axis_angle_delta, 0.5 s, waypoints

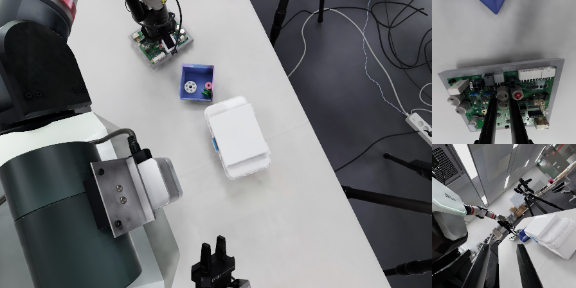R 115 -157 261, 40 88 25, 70 -11 -71, 42. L 215 543 55, -1 0 -100, -99 -13 1, 18. Camera 182 -23 918, 6 14 -99, 91 -40 0

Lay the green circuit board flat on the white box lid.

right position: 0.0 0.0 0.0; gripper: 4.2
left position: 2.9 -6.3 10.6; rotation: -0.20 0.08 -0.98 32.7; gripper: 0.0
